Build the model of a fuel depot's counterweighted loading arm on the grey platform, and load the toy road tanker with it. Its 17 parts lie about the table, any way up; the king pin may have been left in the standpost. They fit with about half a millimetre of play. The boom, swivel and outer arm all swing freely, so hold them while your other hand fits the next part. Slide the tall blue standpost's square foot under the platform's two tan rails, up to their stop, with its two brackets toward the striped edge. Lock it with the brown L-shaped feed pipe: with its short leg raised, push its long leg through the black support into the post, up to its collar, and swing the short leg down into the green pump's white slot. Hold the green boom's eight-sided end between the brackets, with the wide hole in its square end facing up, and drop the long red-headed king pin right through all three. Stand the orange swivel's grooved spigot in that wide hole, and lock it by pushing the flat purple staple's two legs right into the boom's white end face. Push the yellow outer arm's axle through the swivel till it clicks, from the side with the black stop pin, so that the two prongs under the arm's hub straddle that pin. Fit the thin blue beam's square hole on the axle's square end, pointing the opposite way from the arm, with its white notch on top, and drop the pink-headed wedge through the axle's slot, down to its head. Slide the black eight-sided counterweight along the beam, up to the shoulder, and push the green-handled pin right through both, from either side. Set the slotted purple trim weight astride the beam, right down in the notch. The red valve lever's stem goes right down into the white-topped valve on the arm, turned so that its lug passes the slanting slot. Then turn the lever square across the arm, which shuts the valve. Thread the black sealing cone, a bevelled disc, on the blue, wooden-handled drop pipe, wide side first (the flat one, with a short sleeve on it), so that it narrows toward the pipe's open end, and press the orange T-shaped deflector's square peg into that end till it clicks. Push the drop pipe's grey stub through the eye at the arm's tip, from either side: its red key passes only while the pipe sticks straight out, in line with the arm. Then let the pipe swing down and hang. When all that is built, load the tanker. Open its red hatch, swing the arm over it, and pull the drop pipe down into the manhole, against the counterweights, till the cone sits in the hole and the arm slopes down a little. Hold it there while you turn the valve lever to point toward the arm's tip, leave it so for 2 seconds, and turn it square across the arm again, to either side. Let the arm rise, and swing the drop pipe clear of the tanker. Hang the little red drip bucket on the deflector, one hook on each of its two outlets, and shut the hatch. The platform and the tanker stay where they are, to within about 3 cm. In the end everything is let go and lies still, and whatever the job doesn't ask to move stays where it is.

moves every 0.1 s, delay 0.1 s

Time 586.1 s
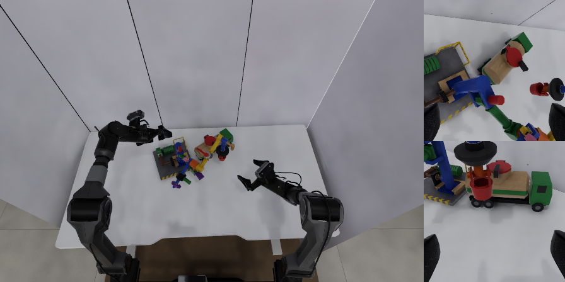C556 R534733373433534566570501571098 L445698390555572542583446485098

L494498502
L494498502
L494498502
L494498502
L496499502
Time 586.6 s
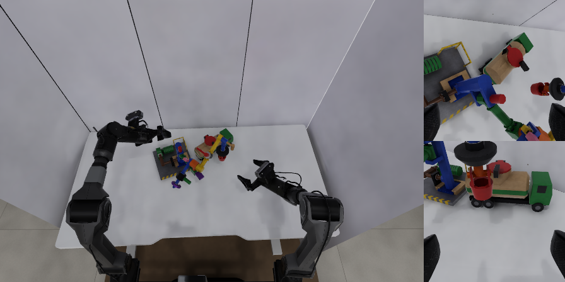C556 R534733373433534566570501571098 L445698390554572543583446485098

L497499501
hold
hold
hold
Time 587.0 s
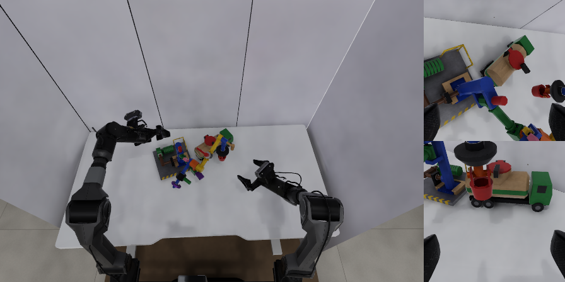C556 R534733373433534566570501571098 L444697390554572544583447485098

hold
hold
hold
hold
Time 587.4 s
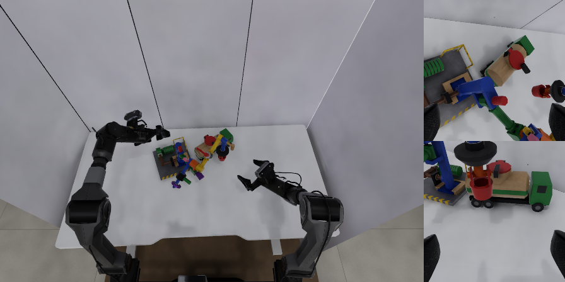C556 R534733373433534566570501571098 L444697390554572544583447486098

hold
hold
hold
hold
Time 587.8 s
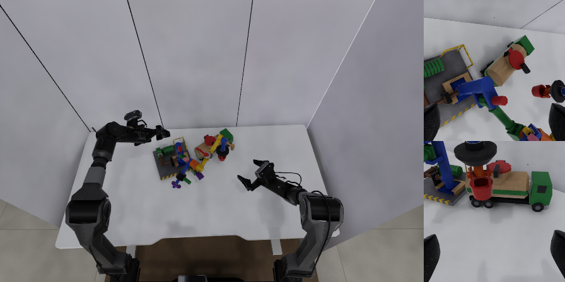C556 R534733373433534566570501571098 L444697390554572544583447486098

hold
hold
hold
hold
